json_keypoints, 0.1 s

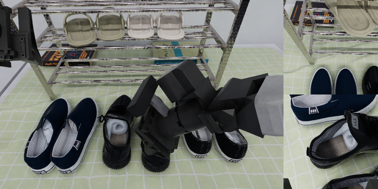R 219 3 89, 20 64 -74, 93 -35 -5, 35. L 334 297 266, 74 -1 -68, 1 -100 3, 73. Camera 2 28 484, 72 -1 -70, -2 -100 -1
{"right": {"points": [194.5, -73.9, 177.9, 193.1, 12.3, 90.0, 244.4, -7.1, 87.3]}, "left": {"points": [245.8, 298.3, 346.7, 334.5, 250.0, 266.8, 333.8, 343.4, 264.3]}}

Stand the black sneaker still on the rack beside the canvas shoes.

{"right": {"points": [196.5, -73.1, 192.7, 193.9, 11.7, 103.5, 245.1, -7.7, 100.5]}, "left": {"points": [245.9, 298.3, 346.7, 334.5, 250.0, 266.7, 333.8, 343.4, 264.2]}}
